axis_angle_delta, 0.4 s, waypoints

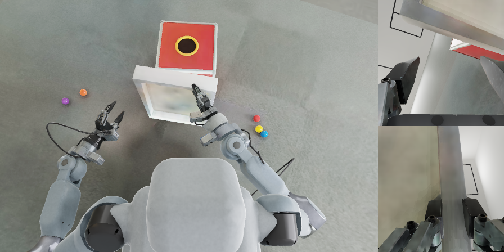R 511 -10 497, 87 49 1, -1 -1 100, 20. L 447 289 429, 86 -50 -8, -24 -27 -93, 69. Camera 1 8 1490, 32 0 -95, -1 -100 0

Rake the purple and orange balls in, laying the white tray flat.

right position: 2.0 10.1 0.5; rotation: -0.04 0.00 1.00 8.4; gripper: 0.0
left position: 3.3 -0.3 6.0; rotation: 0.61 -0.67 -0.43 19.2; gripper: 5.9
